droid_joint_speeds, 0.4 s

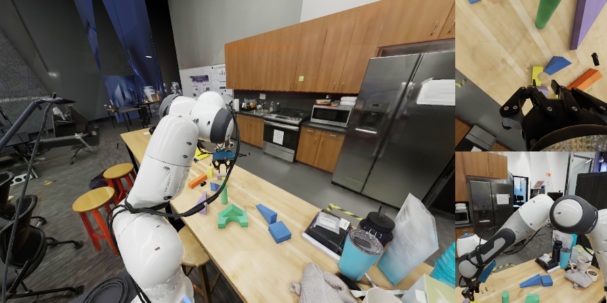R joints -14 32 32 -105 -20 132 -7, 616 171 119, -1 3 -100, -56 83 3, 44. Camera -103 -315 688, 77 47 -44, 50 -86 -5

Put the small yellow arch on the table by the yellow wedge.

[0.04, 0.07, -0.03, 0.04, -0.02, 0.02, 0.04, 0.50]
